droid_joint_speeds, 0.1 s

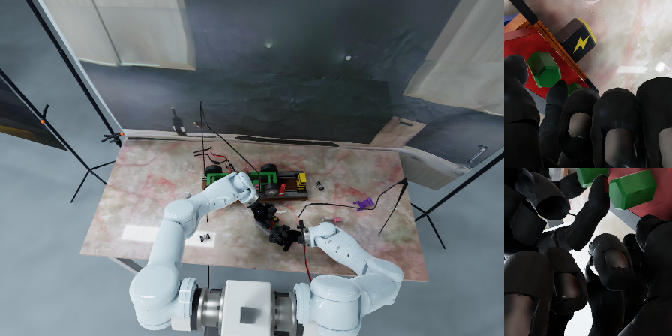R joints -59 -41 17 -74 -121 16 -66, 335 -96 42, 38 48 -79, 23 -88 -42, 0, tips -11 -137 199, 4 -142 175, -6 -127 125, 12 -123 117, 18 -112 91. L joints 25 -82 5 -45 125 -29 70, 403 -64 59, 0 -4 -100, -51 -86 3, 28, tips -9 128 210, 8 153 199, 4 121 123, 13 120 110, 29 119 94. Camera -91 -23 1274, 54 3 -84, 5 -100 0

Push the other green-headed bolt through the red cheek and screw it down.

[0.00, 0.00, 0.00, 0.00, 0.00, 0.00, 0.00, 1.00, 0.000, 0.000, 0.000, 0.000, 0.000, 0.000, 0.000, 0.000, 0.000, 0.000, 0.000, 0.000, 0.000, 0.000, 0.000, 0.00, 0.00, 0.00, 0.00, 0.00, 0.00, 0.00, 0.65, 0.000, 0.000, 0.000, 0.000, 0.000, 0.000, 0.000, 0.000, 0.000, 0.000, 0.000, 0.000, 0.000, 0.000, 0.000]
